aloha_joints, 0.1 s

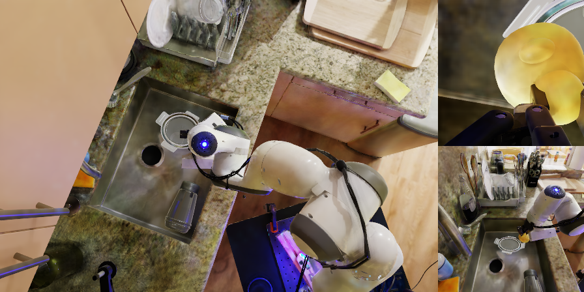R joints 16 24 13 -125 -40 162 81, 536 303 153, 30 3 -95, 30 95 12, 25. Camera 274 299 1387, 16 -4 -99, -28 -96 0
[0.273, 0.425, 0.220, -2.189, -0.698, 2.834, 1.409, 0.28]

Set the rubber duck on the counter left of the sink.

[0.201, 0.292, 0.344, -2.318, -0.618, 2.848, 1.214, 0.00]
